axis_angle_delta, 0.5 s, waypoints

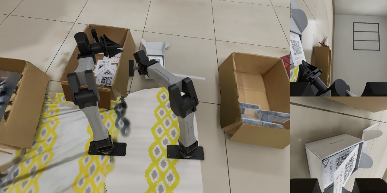R 482 -33 122, 68 -10 -73, 74 5 67, 17. L 463 165 281, 36 -93 0, 3 1 100, 30. Camera -147 22 878, 48 0 -88, 4 -100 2

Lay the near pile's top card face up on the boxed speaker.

right position: 0.1 0.2 -0.6; rotation: 0.29 0.96 -0.01 10.1; gripper: 2.2
left position: 0.0 0.0 0.0; gripper: 2.9
